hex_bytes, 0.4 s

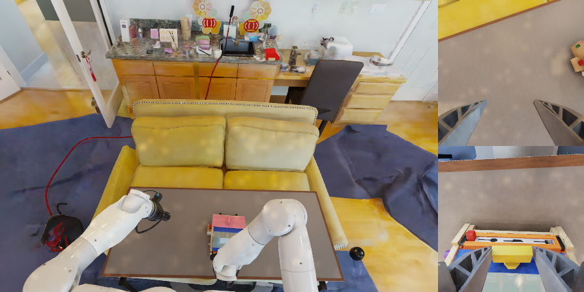R 73 1175 355, 5 92 39, -100 4 5, 44. L -249 1041 488, 12 94 32, 94 0 -35, 59. Camera 1451, 2 74 67, 100 -3 0

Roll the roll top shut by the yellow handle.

8047F480A6AF8068F1882800800800800800800423
